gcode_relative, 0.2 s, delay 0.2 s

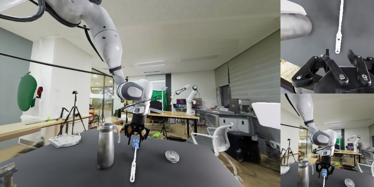R 490 -104 152, -4 18 -98, 40 -90 -18, 52. Camera 78 -322 382, 91 41 8, 41 -91 1

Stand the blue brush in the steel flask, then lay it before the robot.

G91 G1 X-0.4 Y0.0 Z0.0 A-0.1 B0.2 C0.0 S51.7
